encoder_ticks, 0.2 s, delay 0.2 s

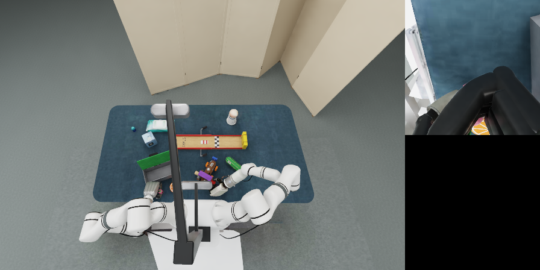R joints 29 -88 34 -98 -70 -43 -170, 193 -80 36, 61 13 -78, -74 44 -50, 22, tips -17 96 117, -34 122 143, -32 80 87, -42 81 67, -56 83 55. L joints 8 -86 9 -110 74 71 52, 143 261 19, -9 -35 -93, 99 1 -10, 27, tips -4 95 118, 13 124 145, 18 80 84, 35 78 77, 50 82 63. Camera -43 -29 1260, 43 1 -90, -2 -100 -2
2381,1047,2431,931,1257,1554,116,22,-17,96,117,-34,122,143,-32,80,87,-42,81,67,-56,83,55,2137,1073,2151,792,2895,2861,2645,27,-4,95,118,13,124,145,18,80,84,35,78,77,50,82,63

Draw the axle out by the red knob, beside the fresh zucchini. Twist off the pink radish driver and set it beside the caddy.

2381,1048,2430,930,1257,1554,116,5,-17,96,117,-34,121,143,-32,80,87,-42,81,67,-56,83,55,2136,1067,2149,800,2892,2858,2644,46,-3,92,122,13,130,146,18,80,84,35,78,77,50,82,63
